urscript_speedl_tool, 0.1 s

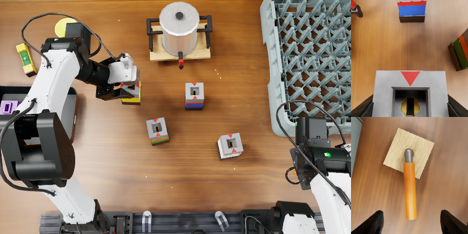R 353 796 110, 40 91 7, 20 -1 -98, 55. L -135 768 334, 62 78 3, 0 3 -100, 52. Camera 898, -1 95 30, 100 1 0

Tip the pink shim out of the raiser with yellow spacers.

speedl(in_tool([0.000, 0.000, 0.000, 0.00, 0.00, 0.00]), a=5) # right
rq_move(104) # right
speedl(in_tool([-0.006, 0.001, 0.006, 0.00, 0.00, 0.00]), a=5) # left
rq_move(140) # left
